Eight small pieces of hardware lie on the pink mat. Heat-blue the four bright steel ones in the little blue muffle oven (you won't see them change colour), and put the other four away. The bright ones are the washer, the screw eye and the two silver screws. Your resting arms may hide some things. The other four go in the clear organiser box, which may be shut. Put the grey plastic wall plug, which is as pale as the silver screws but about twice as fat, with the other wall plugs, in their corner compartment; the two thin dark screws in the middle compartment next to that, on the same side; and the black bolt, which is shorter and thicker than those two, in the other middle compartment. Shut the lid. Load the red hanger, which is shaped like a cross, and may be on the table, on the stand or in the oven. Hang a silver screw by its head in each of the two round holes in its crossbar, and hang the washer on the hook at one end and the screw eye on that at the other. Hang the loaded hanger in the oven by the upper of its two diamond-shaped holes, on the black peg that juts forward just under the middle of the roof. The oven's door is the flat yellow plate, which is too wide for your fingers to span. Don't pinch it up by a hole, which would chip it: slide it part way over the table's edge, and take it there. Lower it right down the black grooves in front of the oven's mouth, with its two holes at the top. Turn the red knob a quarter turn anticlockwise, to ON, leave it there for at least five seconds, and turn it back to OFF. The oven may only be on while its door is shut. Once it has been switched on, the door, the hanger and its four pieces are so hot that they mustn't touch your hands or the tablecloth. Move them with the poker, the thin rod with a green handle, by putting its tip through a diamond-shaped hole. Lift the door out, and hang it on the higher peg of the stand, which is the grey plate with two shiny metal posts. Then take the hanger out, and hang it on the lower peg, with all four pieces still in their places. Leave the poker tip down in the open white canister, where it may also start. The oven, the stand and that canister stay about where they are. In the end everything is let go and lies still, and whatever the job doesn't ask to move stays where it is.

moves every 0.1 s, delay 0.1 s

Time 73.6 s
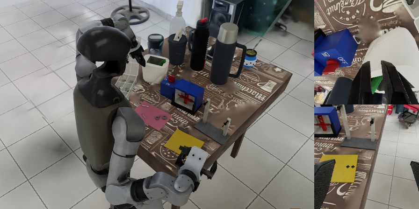C545 R535679375550526583585506447082e471682345 L485685499539592503452518586011e435632477

L540470510506490478500
L537468511505488478500
L534467510503488478500
L529467511502486480500
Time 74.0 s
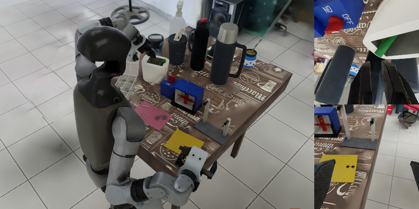C545 R535679375550526583585506447082e471682345 L497676503558580515446523581011e434632477

L526467512501485481500
L521468512500483481500
L518468512499483482500
L516468512498482482500
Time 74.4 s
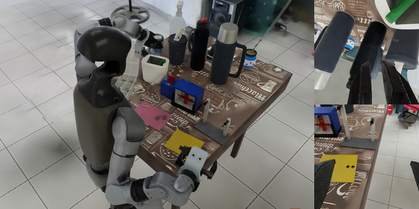C545 R535679375550526583585506447082e471682345 L505667507569566529438533571011e433632477

L514468513498482483500
L510470513497481483500
L506471513497481484500
L504472513496481485500
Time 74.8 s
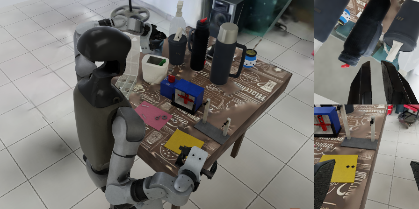C545 R535679375550526583585506447082e471682345 L508658512571554544431546556011e432632477

L501473515496480485500
L498474515496480485500
L497475514496481485500
L494477515495481486500
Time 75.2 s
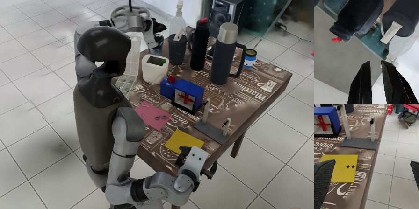C545 R535679375550526583585506447082e471682345 L508650517567545559428559537011e433632477

L493479516495480486500
L490480517494480486500
L488481517495480486500
L487484515495483487500
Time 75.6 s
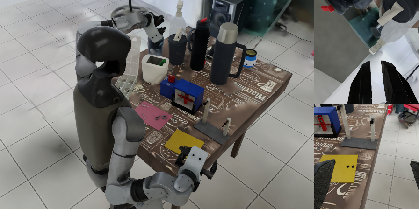C545 R535679375550526583585506447082e471682345 L505644523557540571431570516011e435632477

L488486514496485489500
L488488513496486490500
L492491509497491493500
L492491508497491492495
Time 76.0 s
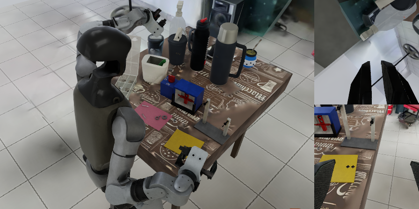C545 R535679375550526583585506447082e471682345 L501641527548539579437577501011e436632477

L491491509497490491495
L488490511497488490500
L491493509497491493500
L490495508497492493500
